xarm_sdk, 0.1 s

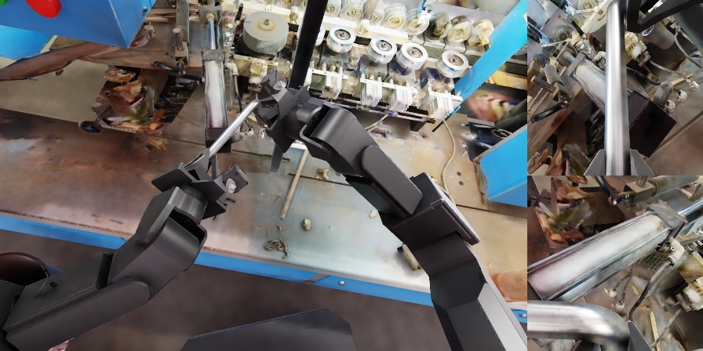R 573 -9 340, 73 52 -45, 66 -70 26, 15. L 477 98 343, 88 -37 -29, -46 -57 -68, 14. Camera 230 88 766, 42 -16 -89, -18 -98 9
right.set_servo_cartesian([573.4, -8.6, 339.9, 149.9, -58.9, 69.7])
right.set_gripper_position(124)
left.set_servo_cartesian([476.9, 97.9, 342.6, -112.7, -42.2, -97.0])
left.set_gripper_position(119)

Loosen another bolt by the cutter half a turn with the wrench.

right.set_servo_cartesian([573.0, -9.7, 340.4, 149.9, -58.9, 69.8])
right.set_gripper_position(296)
left.set_servo_cartesian([478.0, 99.6, 341.0, -113.2, -42.0, -96.2])
left.set_gripper_position(0)
